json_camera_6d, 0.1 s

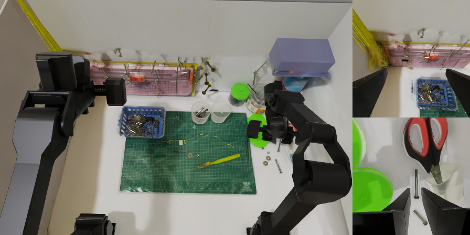R 353 86 802, 37 53 76, 86 11 -50, 15. L -210 -87 595, 0 -42 91, 100 1 0, 86. Camera 790, 0 -43 -90
{"right": {"position": [0.353, 0.086, 0.802], "rotation": [0.353, -0.839, 0.414, 0.858, 0.113, -0.501], "gripper": 0.015}, "left": {"position": [-0.210, -0.087, 0.595], "rotation": [0.004, -0.909, -0.416, 1.000, 0.005, -0.002], "gripper": 0.086}}

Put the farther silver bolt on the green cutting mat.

{"right": {"position": [0.353, 0.087, 0.801], "rotation": [0.355, -0.837, 0.417, 0.856, 0.112, -0.505], "gripper": 0.015}, "left": {"position": [-0.209, -0.087, 0.595], "rotation": [0.005, -0.909, -0.416, 1.000, 0.006, -0.002], "gripper": 0.086}}
